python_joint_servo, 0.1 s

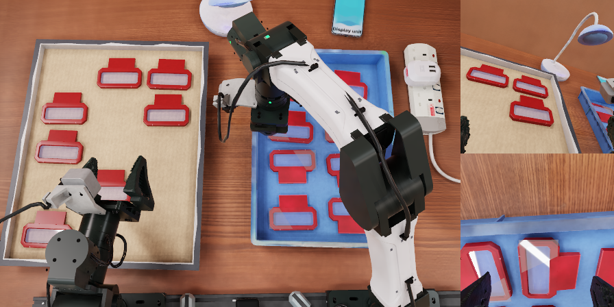R joints 30 126 105 -71 3 -54, 366 -53 79, -1 -5 -100, 99 -11 0, 68. L joints -4 5 1 -4 6 -19, 242 217 176, 98 -17 -13, -11 -93 34, 91. Camera 35 22 888, 30 0 -95, -1 -100 -1
right.servo_j([0.527, 2.199, 1.834, -1.233, 0.046, -0.951])
right.gripper.move(0.068)
left.servo_j([-0.066, 0.085, 0.024, -0.067, 0.106, -0.337])
left.gripper.move(0.091)

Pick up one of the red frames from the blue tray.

right.servo_j([0.518, 2.215, 1.816, -1.195, 0.026, -0.979])
right.gripper.move(0.067)
